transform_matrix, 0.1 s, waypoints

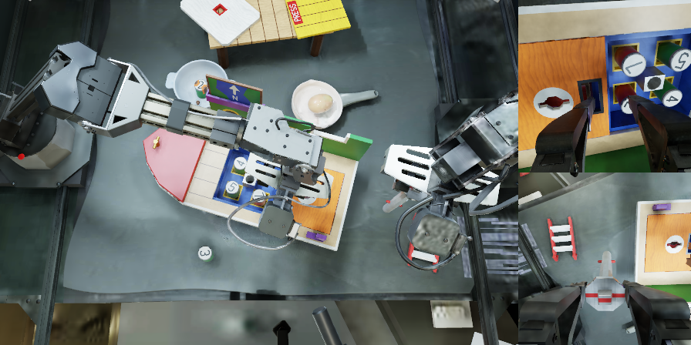R -154 -231 218, -1 0 -100, 33 94 -1, 38. L -103 -26 78, 4 15 -99, 28 95 15, 33. Camera -313 20 825, 30 -1 -95, 0 -100 1
right matrix: -0.945 0.328 -0.013 -0.154 0.328 0.945 -0.004 -0.231 0.011 -0.008 -1.000 0.218; gripper: 0.038
left matrix: -0.959 0.281 0.042 -0.103 0.284 0.948 0.146 -0.026 0.002 0.152 -0.988 0.078; gripper: 0.033

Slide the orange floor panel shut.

right matrix: -0.945 0.328 -0.016 -0.154 0.328 0.945 -0.002 -0.231 0.015 -0.007 -1.000 0.218; gripper: 0.027
left matrix: -0.956 0.288 0.052 -0.103 0.292 0.944 0.156 -0.024 -0.005 0.164 -0.986 0.073; gripper: 0.032
